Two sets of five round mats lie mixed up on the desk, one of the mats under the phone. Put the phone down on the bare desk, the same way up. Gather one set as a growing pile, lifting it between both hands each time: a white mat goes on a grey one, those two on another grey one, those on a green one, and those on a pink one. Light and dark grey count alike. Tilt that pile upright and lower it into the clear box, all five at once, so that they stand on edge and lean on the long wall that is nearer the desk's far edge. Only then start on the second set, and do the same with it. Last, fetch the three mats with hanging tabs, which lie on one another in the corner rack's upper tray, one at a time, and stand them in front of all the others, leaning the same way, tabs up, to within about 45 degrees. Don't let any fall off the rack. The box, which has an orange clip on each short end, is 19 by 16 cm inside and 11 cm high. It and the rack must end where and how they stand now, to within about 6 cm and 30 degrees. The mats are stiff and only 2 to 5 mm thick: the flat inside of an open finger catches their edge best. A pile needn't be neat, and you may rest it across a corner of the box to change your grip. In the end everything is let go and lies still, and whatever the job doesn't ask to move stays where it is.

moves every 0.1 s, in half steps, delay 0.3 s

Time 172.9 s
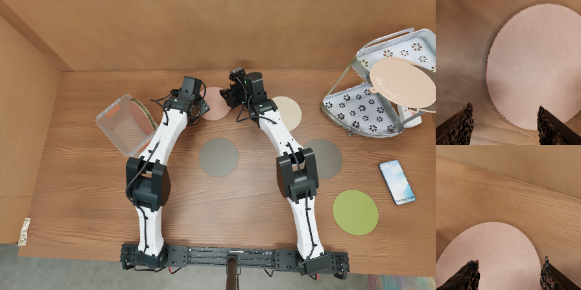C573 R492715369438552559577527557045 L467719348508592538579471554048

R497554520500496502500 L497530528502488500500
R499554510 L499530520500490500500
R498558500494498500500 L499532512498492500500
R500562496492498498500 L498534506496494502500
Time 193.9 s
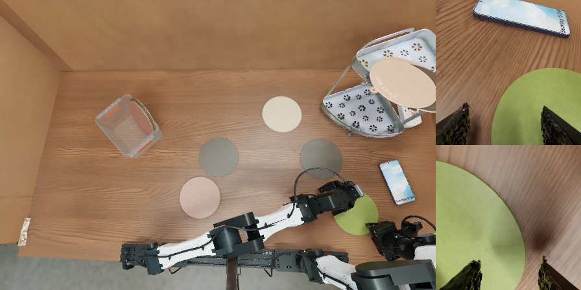C573 R617728233493597522535523409042 L605727265584548524536483408053

L502490504
L500494504
hold
hold
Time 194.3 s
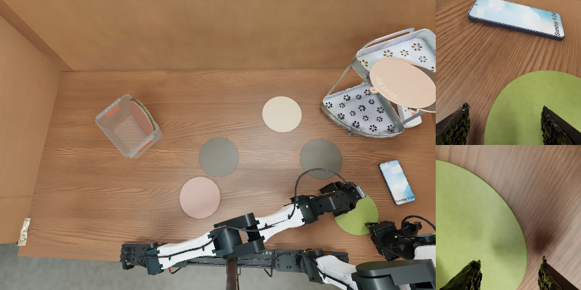C573 R617729233492597522534524409042 L606725265585547524535483408053

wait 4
R498506498 L498508498
R496510498498500502500 L496516496
R496510498 L494524496498500504500
R496510498 L488536497498500508500
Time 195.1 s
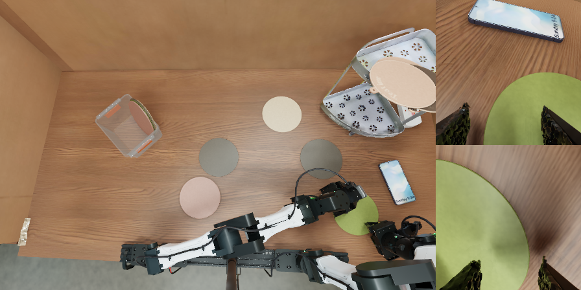C573 R617729234492597523534524409042 L606724265586545524535483408053

R496510496 L486544495496500508500
R496510496 L486550493496500508500
R496512496 L484556493497500510500
R498508496 L482560491497500512500
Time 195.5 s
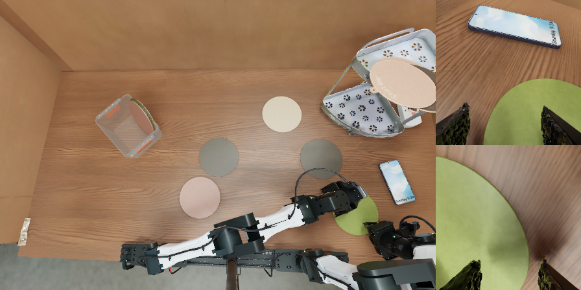C573 R616730233491597523534524409042 L607723265587544524535483408053

R498506496 L482558491497500512500
L482556493497500510500
L484552493497500510500
L482552491497500512500
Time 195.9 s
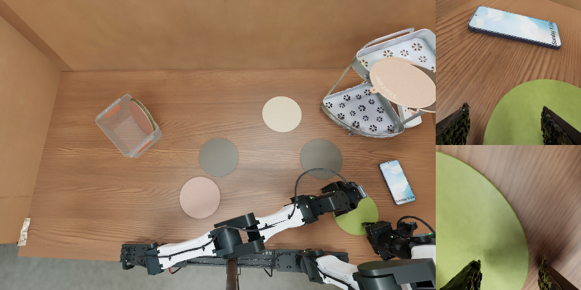C573 R615731233491597523534524409042 L607724265587543524535483408053

L486544493497500510500
L490528495498500506500
L496510496
hold
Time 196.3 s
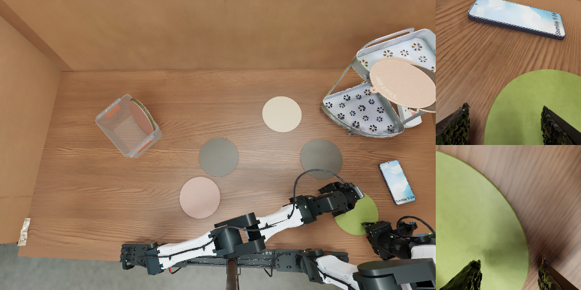C573 R615732233491597523534524409042 L605729265585547524535483408053

hold
hold
L502496498
hold
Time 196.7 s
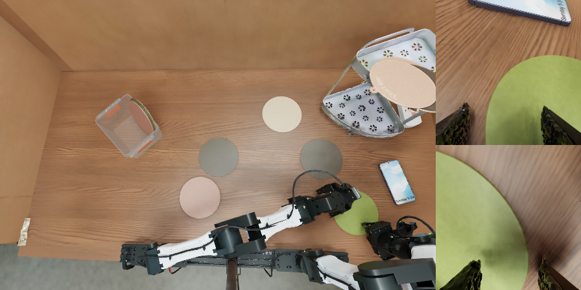C573 R616732233491597523534524409042 L604731264585548524535483408053

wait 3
L500496502
hold
R498504506500500502500 L502520496
R497510510 L504544492
R497512512 L503546488
R495512514500502502500 L501546486
R493514516 L499550484496500506500
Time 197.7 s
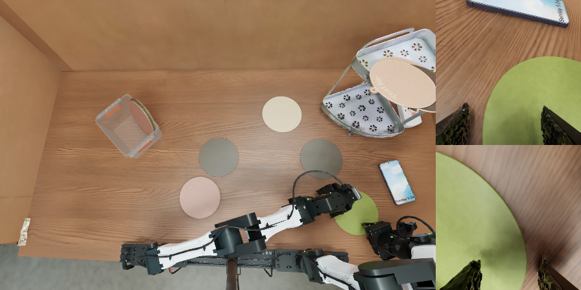C573 R616732233491597522534524409042 L605731264586546524535483408053

R491516518 L499554482496500508500
R489514523502498502500 L503554472494502508500
R485514529506496504500 L504556462492506508500
R482512533510494505500 L505552448490512509500
